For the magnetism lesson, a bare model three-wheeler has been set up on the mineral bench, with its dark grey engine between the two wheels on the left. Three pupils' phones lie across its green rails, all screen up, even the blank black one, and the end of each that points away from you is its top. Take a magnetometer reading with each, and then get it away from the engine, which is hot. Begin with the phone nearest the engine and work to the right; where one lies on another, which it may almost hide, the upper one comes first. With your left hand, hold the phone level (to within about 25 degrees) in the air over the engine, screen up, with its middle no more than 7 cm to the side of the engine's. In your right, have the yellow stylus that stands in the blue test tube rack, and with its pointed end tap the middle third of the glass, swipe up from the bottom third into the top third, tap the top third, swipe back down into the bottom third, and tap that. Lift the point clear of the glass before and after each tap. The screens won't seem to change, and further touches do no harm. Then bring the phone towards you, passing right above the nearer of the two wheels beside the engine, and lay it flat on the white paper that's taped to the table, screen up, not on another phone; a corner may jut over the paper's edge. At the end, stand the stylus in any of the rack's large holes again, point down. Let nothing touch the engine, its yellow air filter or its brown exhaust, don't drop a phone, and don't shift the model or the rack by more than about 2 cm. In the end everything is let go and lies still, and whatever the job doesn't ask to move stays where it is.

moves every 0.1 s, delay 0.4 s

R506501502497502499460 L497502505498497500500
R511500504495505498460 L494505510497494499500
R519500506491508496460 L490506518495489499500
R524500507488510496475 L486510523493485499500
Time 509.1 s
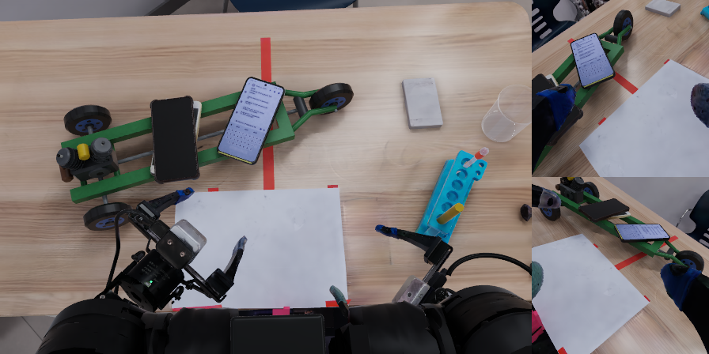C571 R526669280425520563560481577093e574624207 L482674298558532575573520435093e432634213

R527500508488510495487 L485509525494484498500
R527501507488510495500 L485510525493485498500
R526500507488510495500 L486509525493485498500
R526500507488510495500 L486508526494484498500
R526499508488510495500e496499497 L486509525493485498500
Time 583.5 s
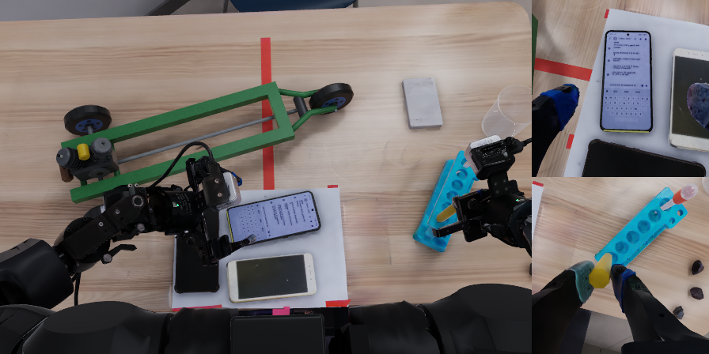C571 R568679302484588545595501531013e597596245 L491697304576563519523501403087e422636258

L493498496e495490501
L492498497
L493497498
L496499498
L498501498
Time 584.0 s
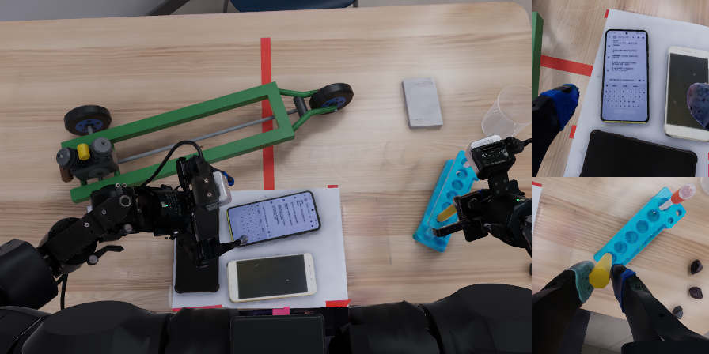C571 R568679302485588545595501530013e597596245 L488693303575563518523501403087e419632257

L499502498
L498503499
L498503499
L498503499
L498502499
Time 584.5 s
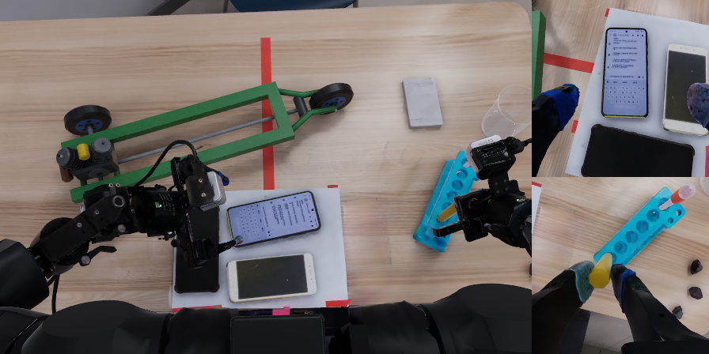C571 R568679302485588545595501530013e597596245 L486692302575563519523501403087e418630257

L499502499
L499501499
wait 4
R502501500
R503502499
R502503499
R500504499
R499505500
R499506499
R499507499
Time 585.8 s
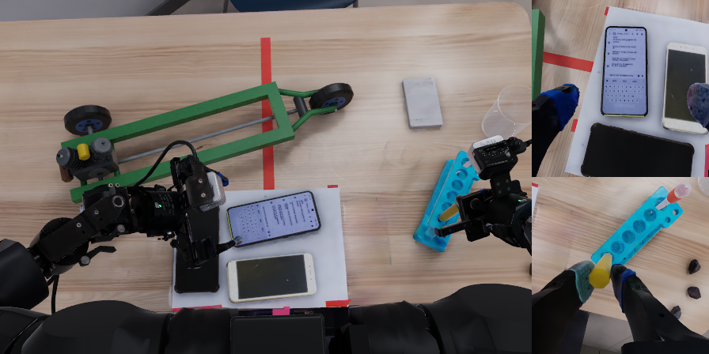C571 R569679302486588545595500530013e597596246 L486692302575564518523501403087e418630256

R500508499
R500506500
R500506500
R500507500
R501507499
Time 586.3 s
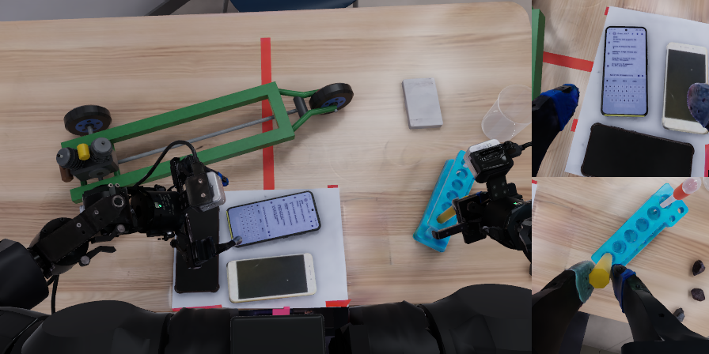C571 R569682302485588545595501530013e598598247 L486692302575564518523501403087e418630256

R501506499
R500507500
R500507500
R500506500
R501507499
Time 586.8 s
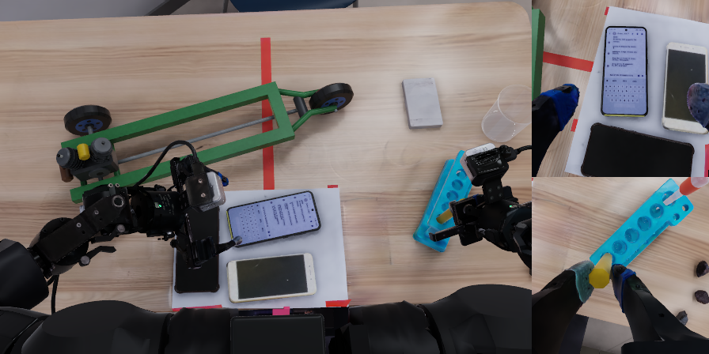C571 R569685302485588545595501530013e598600248 L486692302575564518523501403087e418630256

R500507499
R500504499
hold
hold
hold
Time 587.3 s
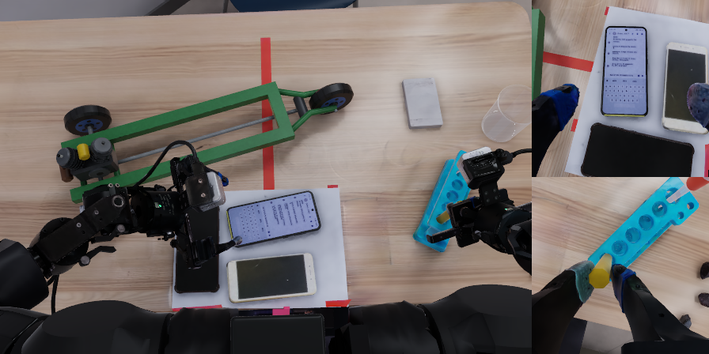C571 R569688302485588545595501530013e598602249 L486692302575564518523501403087e418630256

R500500500500500500523
R500500500500500500523
R500500500499500500517
hold
hold
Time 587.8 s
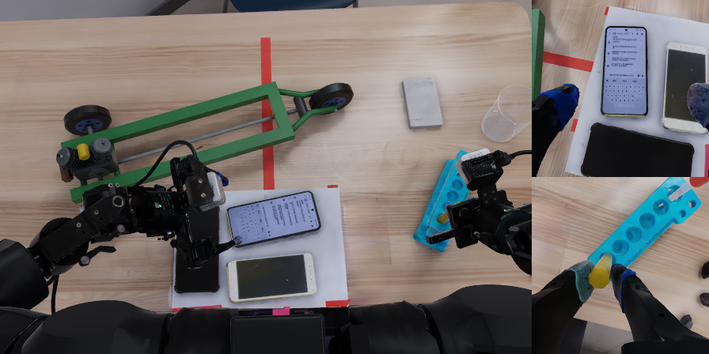C571 R569689302485588545595501530015e598603250 L486692302575564518523501403087e418630256

hold
hold
R501493497
R502487494
R503477490
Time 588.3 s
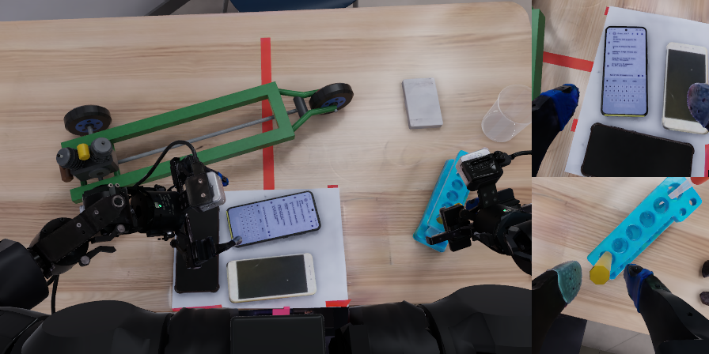C571 R569689301485588544595501530034e598603250 L486692302575564518523501403087e418630256

R503471487
R503468486
R502468486e487458490
R500481492e491473498
R499495495
R497500497
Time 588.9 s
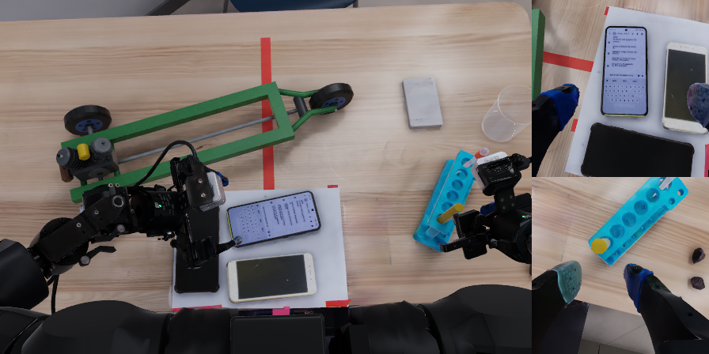C571 R571680296486589543595501530034e597593245 L486692302575564518523501403087e418630256

R498500498
R497500499
R498500499
hold
hold
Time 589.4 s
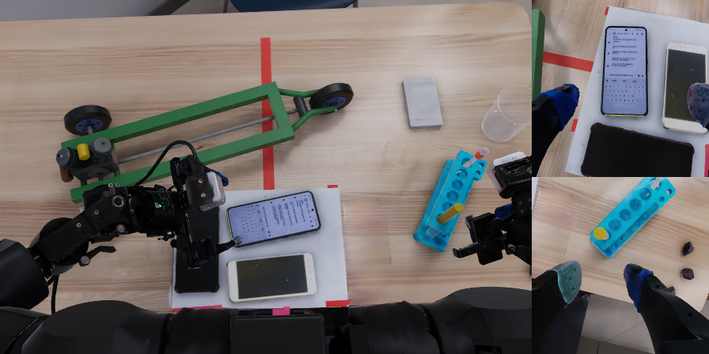C571 R572674294486588545595500530034e594584243 L486692302575564518523501403087e418630256

hold
hold
hold
hold
hold
hold
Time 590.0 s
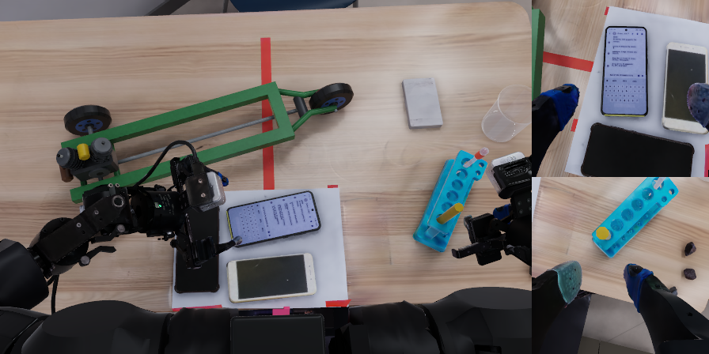C571 R572674294485588544595501530034e594584243 L486692302575564518523501403087e418630256

hold
hold
hold
hold
hold
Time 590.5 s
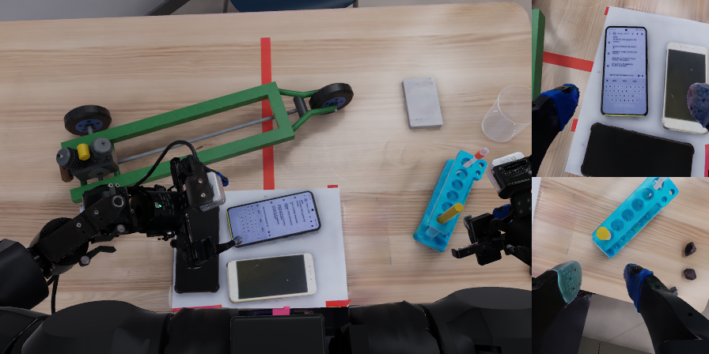C571 R572674294485588544595501530034e594584243 L486692302575564518523501403087e418630256

hold
hold
hold
hold
hold
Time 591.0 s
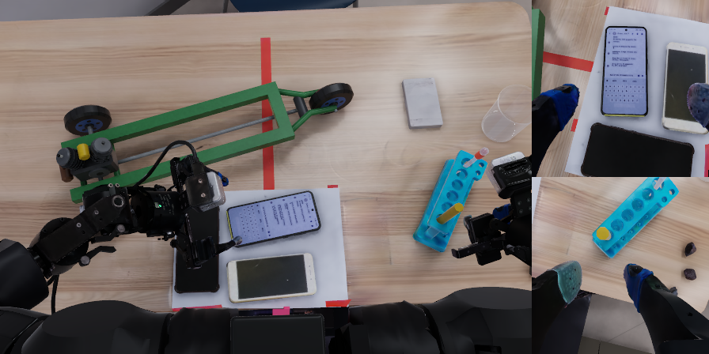C571 R572674294485588544595501530034e594584243 L486692302575564518523501403087e418630256

done
